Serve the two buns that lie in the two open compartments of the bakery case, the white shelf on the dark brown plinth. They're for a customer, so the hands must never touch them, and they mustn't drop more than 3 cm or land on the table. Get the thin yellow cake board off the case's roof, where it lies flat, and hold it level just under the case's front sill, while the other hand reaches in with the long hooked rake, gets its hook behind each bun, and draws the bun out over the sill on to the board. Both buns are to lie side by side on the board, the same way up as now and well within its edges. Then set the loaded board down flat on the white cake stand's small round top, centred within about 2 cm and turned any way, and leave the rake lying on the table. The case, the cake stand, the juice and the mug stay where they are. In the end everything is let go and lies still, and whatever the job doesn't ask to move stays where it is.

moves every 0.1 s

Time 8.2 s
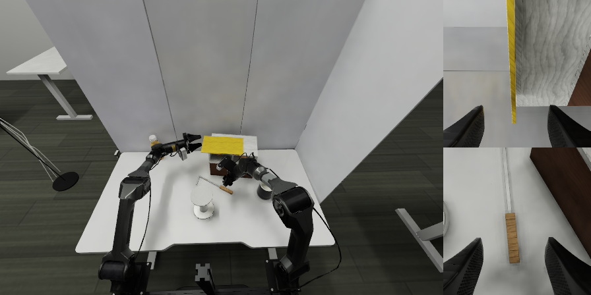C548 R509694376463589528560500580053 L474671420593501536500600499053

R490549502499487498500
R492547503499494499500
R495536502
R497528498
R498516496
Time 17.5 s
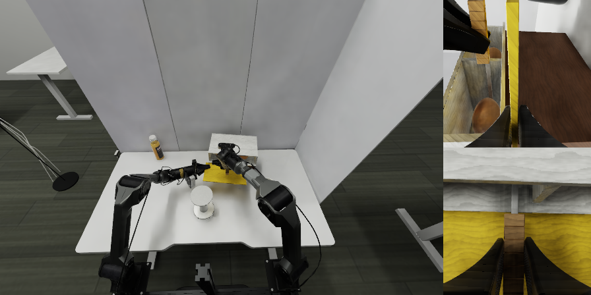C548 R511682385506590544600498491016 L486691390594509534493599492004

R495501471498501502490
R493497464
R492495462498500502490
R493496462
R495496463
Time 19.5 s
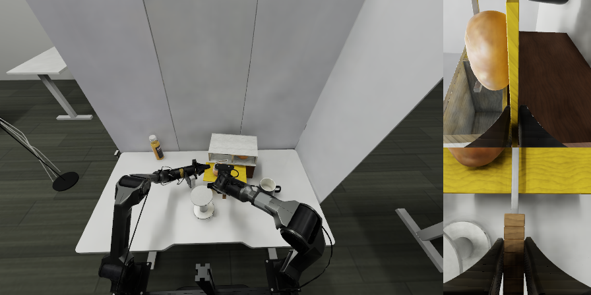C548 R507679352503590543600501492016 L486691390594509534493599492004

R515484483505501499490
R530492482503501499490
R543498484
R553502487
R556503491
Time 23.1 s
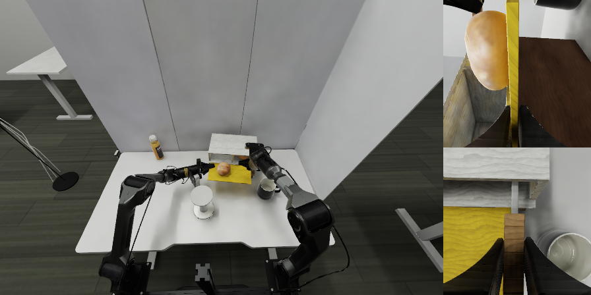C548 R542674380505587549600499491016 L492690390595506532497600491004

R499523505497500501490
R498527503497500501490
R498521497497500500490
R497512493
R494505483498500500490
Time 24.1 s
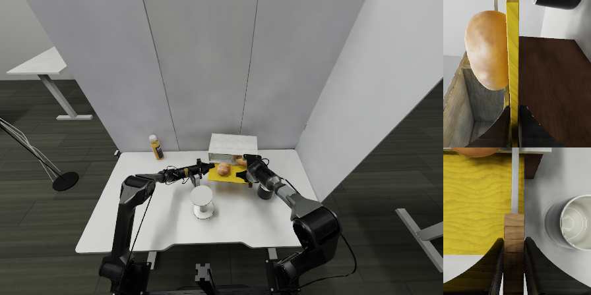C548 R538681366503590544600501492016 L493690391595506532497600491004

R493500468499501499490
R494500471
R494501474
R494501475
R495501478
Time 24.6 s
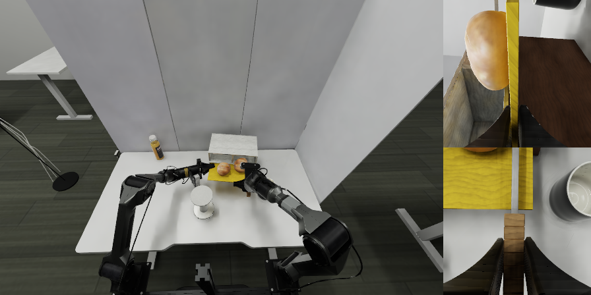C548 R534681355503590543600501491016 L493691391595506532497600491004

R496501480
R498501485
R499500489
R502497494
R503493497
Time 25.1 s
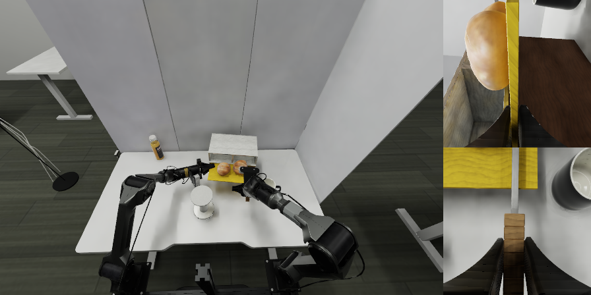C548 R533681350503590543600501491016 L493691391595506532497600491004

R505488497502500498490
R506483497503500498490
R510482493505500498490
R515485488505500498490
R515489487504500498490
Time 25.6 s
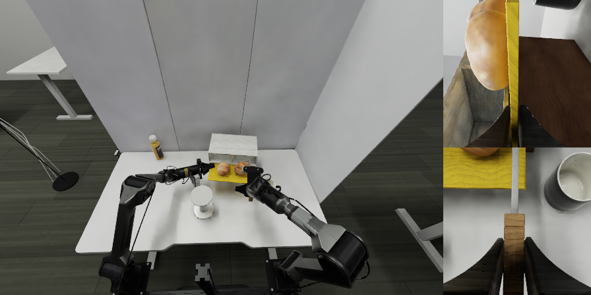C548 R536675347503588548600501491016 L493691391595506532497600491004

R513494488502501498490
R508497493
R505499496
R503500498
R503500499
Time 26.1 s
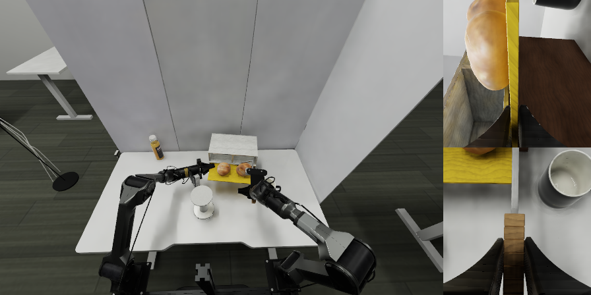C548 R539674345503587549600502491016 L493691391595506532497600491004

R503500499
R502500499
R502500499
hold
hold
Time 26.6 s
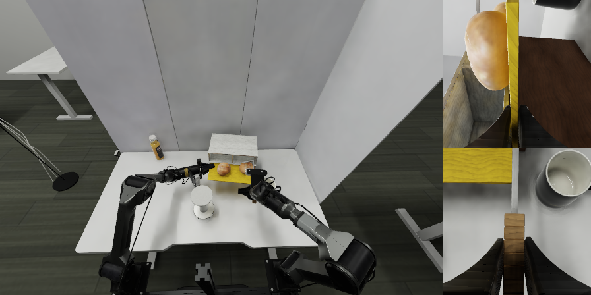C548 R539674345505587549600500491016 L493691391595506532497600491004

hold
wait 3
R503500502500497500490
R506500505500495500490
R513500511500488499490
R518500516500483500490
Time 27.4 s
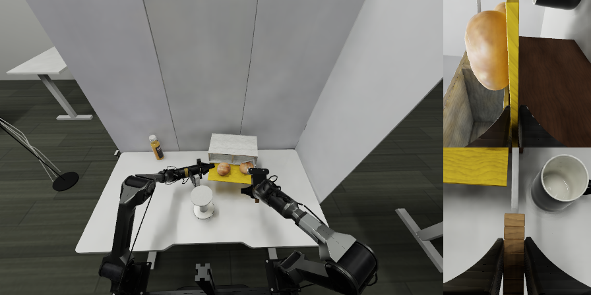C548 R543674347503587548600498497016 L493691391595506532497600491004

R522500520500479500490
R523499521501477501490
R522498523501477501490
R521497524502477501490
R517497528502479501490
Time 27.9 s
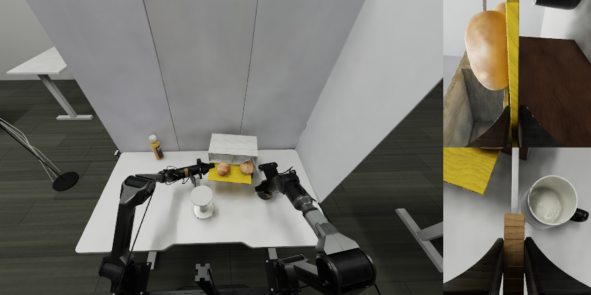C548 R553675353491589545597498523016 L493691391595506532497600491004

R514496531502481501490
R511496532502484501490
R511496532501486501490
R509497528500488501490
R508498526500489501490
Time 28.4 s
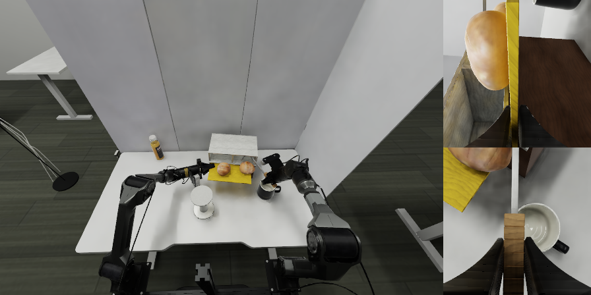C548 R558675364481589542589498545016 L493691391595506532497600491004

R505498520500492501490
R504498515500494501490
R501498510501497502490
R500498507
R499499506
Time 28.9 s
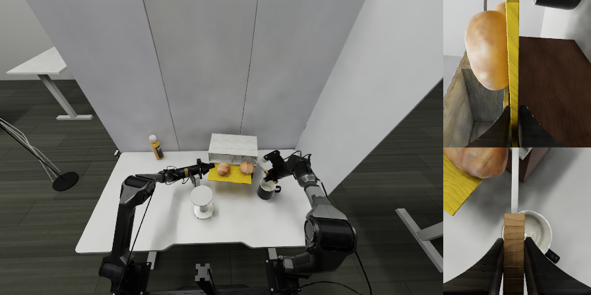C548 R560675368478589539585498552016 L493691391595506532497600491004

R499499506
R499499506
R500499505
R500498505
R500498504
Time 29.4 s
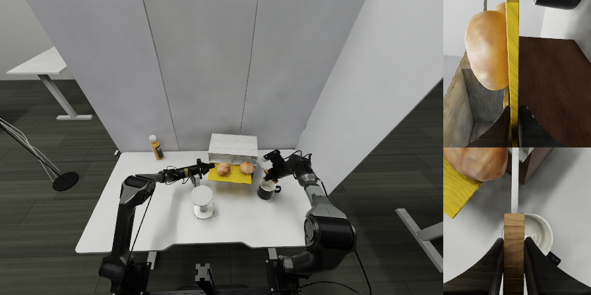C548 R559675369476589540585500552016 L493691391595506532497600491004

R500498503
hold
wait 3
R500502500
R500505500
R500511500
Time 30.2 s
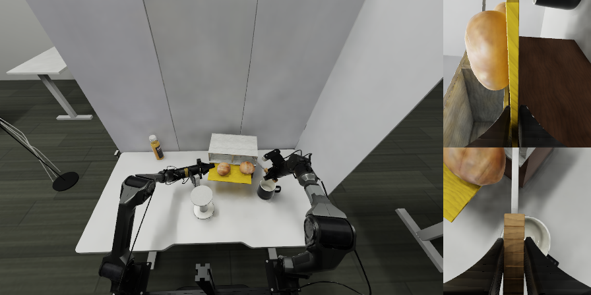C548 R559674370476588541585499552016 L493691391595506532497600491004

R500517499
R500522498
R500524498
R498522497
R497519496499502500490
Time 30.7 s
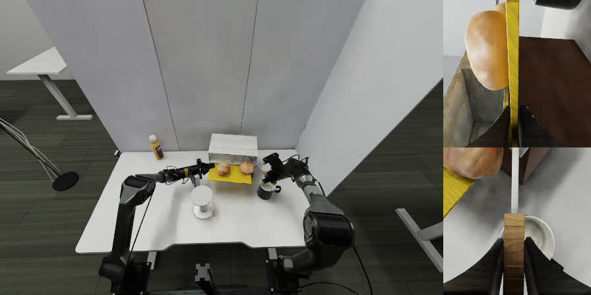C548 R560681370476588541586499552016 L493691391595506532497600491004

R494514494
R491510492499503500490
R489507491499504501490
R489505490499504500490
R490502490500504499490
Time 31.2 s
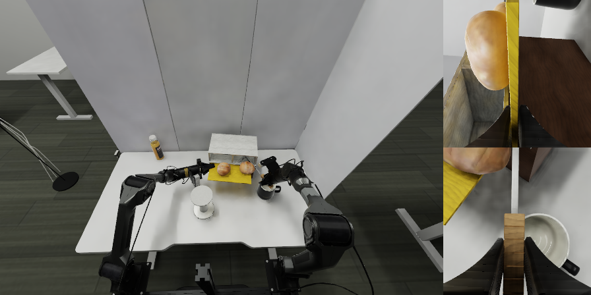C548 R556685368477588541588501547016 L493691391595506532497600491004

R490501489500504499490
R490501488500505499490
R490501487500505499490
R490501487500505499490
R490500487500505500490
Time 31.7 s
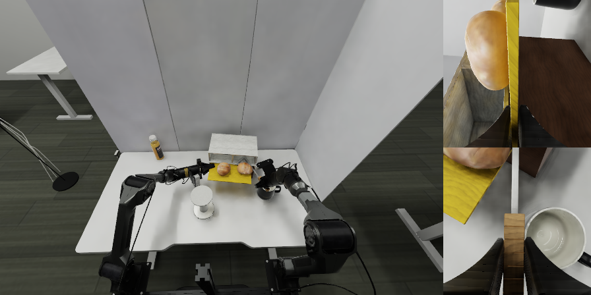C548 R552685365480588543591501541016 L493691391595506532497600491004

R490500487500505500490
R490500486500505499490
R490500486500505499490
R491500486500506499490
R491500487500506499490
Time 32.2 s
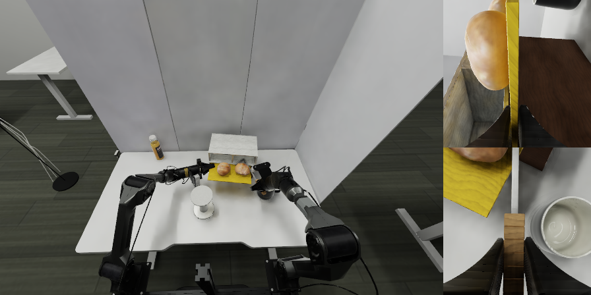C548 R548685361483589543594501535016 L493691391595506532497600491004

R491500487501505499490
R492500488501505499490
R492501489501504499490
R495500491501503499490
R497500493
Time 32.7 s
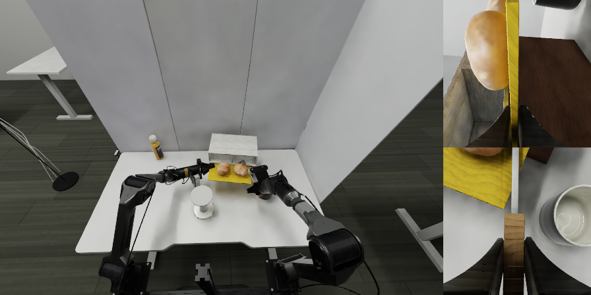C548 R545686357487589544596501527016 L493691391595506532497600491004

R500499495
R501498497
R503494499
R504491500
R504482499
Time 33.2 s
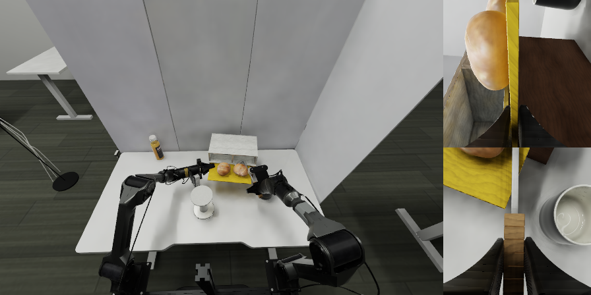C548 R545684357487588545596500527016 L493691391595506532497600491004

R504474499
R503471496500501499490
R502472493500503500490
R497482482500510500490
R493491473501517501490
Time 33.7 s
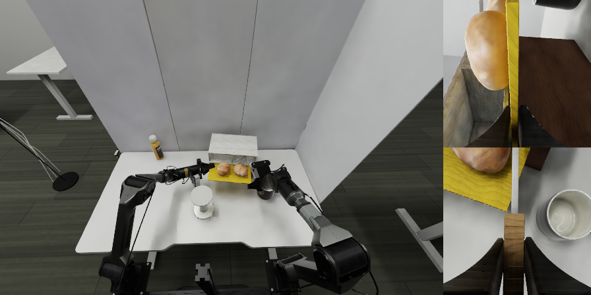C548 R545675356488588546597501524016 L493691391595506532497600491004

R492497469502520500490
R495501469501521499490
R499502476501517499490
R502502483501513499490
R504501490501507498490
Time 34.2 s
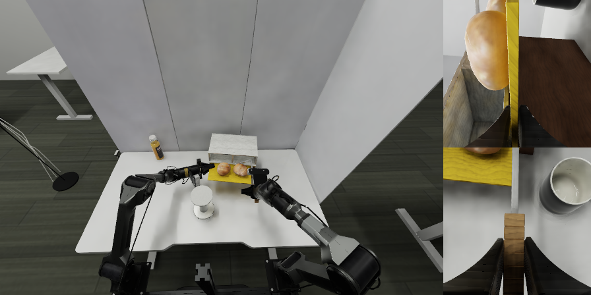C548 R541674346498587549600502499016 L493691391595506532497600491004

R505501494500503497490
R505501495
R505501496
R505500497
R505500497
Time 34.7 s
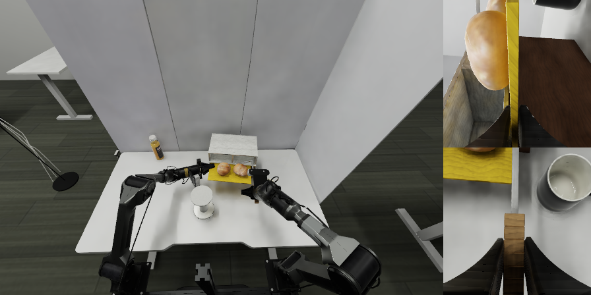C548 R541674345500587549600501498016 L493691391595506532497600491004

R504501497
R503501498
R502501499
hold
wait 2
R509500500
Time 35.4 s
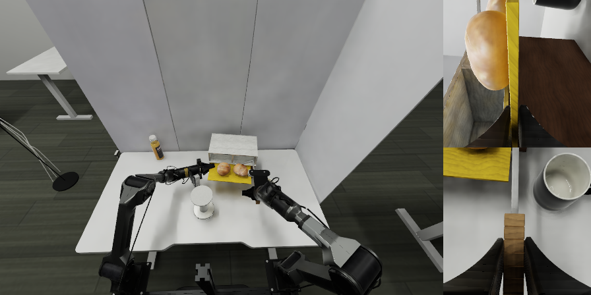C548 R542674344502587549600499498016 L493691391595506532497600491004

R517500500500501500490
R539501500500503500490 L499499499
R554503500499504501490 L498500499500501500497
R565506508499504501490 L493501496500501502497
R567508515500504501490 L488502494500502503497
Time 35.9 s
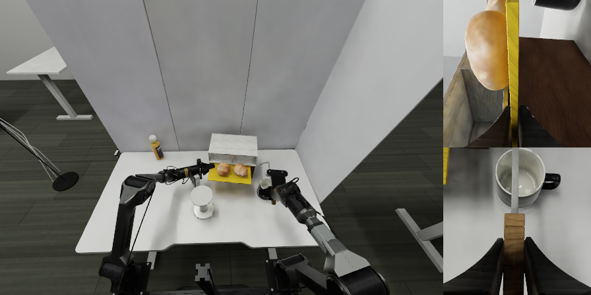C548 R563676345506588547600498490016 L492691390595507532496599491004

R566511528501503501490 L481503491499502505497
R565515538501503501490 L475500489499502506497
R564517547501502501490 L473497488499501506497
R565516553503503500490 L474494488500501505497
R564517554503503500490 L480483489500501503497
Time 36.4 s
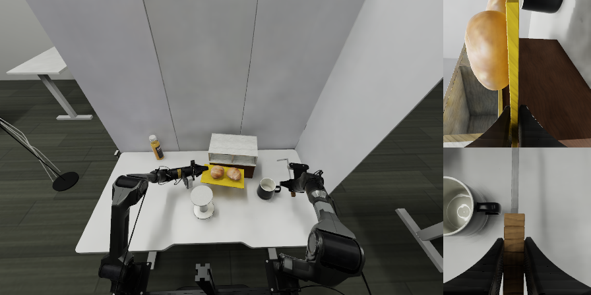C548 R589684359508589544599499485016 L483691387594514531489599490004

R564518554503504500490 L486471491
R556525550503503500490 L486466486501498500497
R548532546503503500490 L484466480501495499497
R535544539503502500490 L477474469502488499497
R525552535503502500490 L470478463503483499497
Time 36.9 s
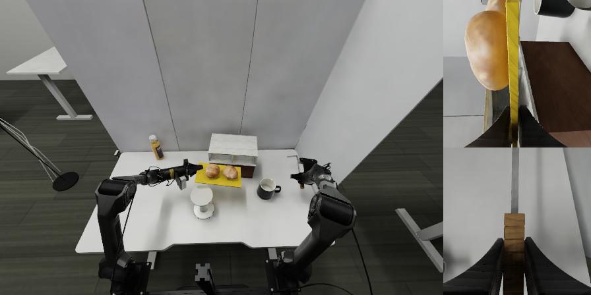C548 R607696375509590544598499482016 L478679380593513534490599491004

R516557530503501500490 L465482461503480499497
R512558527503501500490 L464485461503479500497
R509546521504501499490 L467490461502481501497
R508535516504502499490 L469494461502482502497
R506523511504502499490 L472500460500484503497
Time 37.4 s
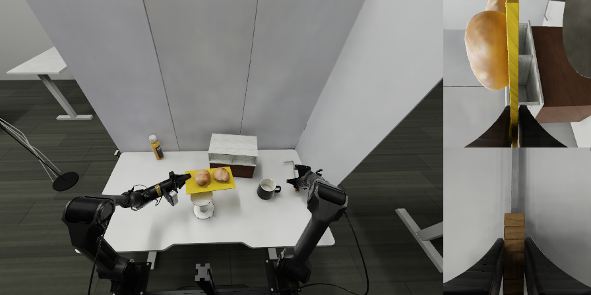C548 R610719382508590544598500482016 L465671361581509558494600492004

R505518508503502499490 L474505460499486504497
R504512505 L477511462497488505497
R503509504 L479515464497489505497
R502506503 L484522476496492506497
R502504502 L489527486495495507497
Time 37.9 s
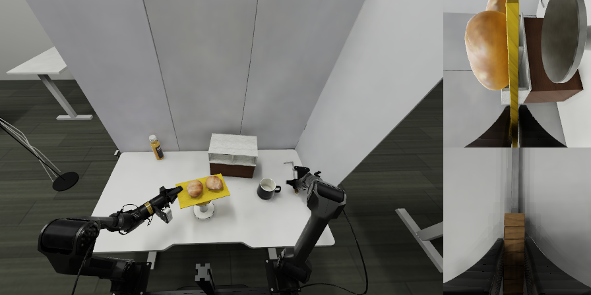C548 R611723383509589545598499482016 L458673347572512568493599490004

R502503502 L493524494496498506497
R502503502 L496521497496499505497
R502503502 L497517498496499504497
R502503501 L498513498497499503497
L498511498497499502497
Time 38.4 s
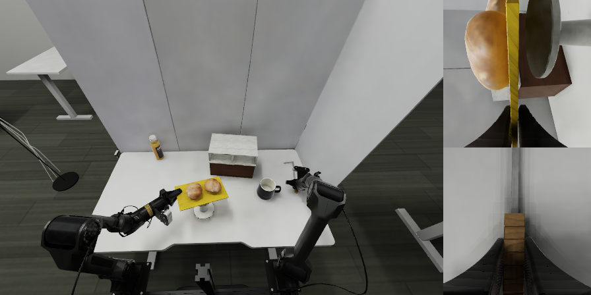C548 R611724384509588546598499481016 L457678346570516570489599488004

L499511497497500502497
L500509497497500502497
L500508497
L500508496497501501497
L499509496497501502497
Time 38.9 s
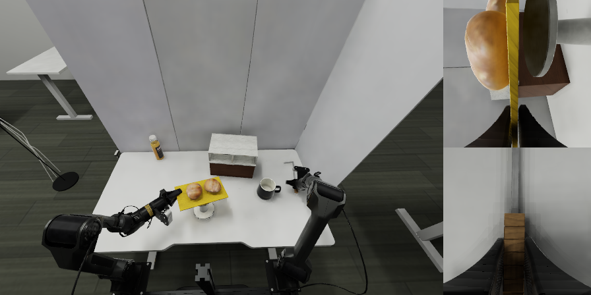C548 R611724384510588546598499481016 L457678346569517570489599488004

L499508497
L500506498
L500505499
L499504499
L499504500
